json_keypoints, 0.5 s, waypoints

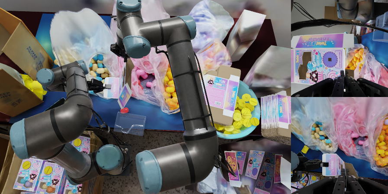R 389 88 443, -1 12 -99, 0 -99 -12, 2. L 348 193 242, -1 -100 -9, 0 9 -100, 2. Camera -103 0 1209, 38 0 -93, 0 -100 0
{"right": {"points": [390.5, 73.6, 561.7, 389.1, 98.6, 443.8, 389.1, 77.1, 441.3]}, "left": {"points": [348.7, 312.2, 252.8, 347.6, 193.7, 230.7, 347.6, 191.7, 252.5]}}

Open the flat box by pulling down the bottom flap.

{"right": {"points": [391.9, 111.6, 557.3, 390.8, 117.6, 437.0, 390.8, 96.8, 437.8]}, "left": {"points": [349.8, 297.2, 245.9, 348.6, 179.5, 220.5, 348.7, 176.9, 240.6]}}
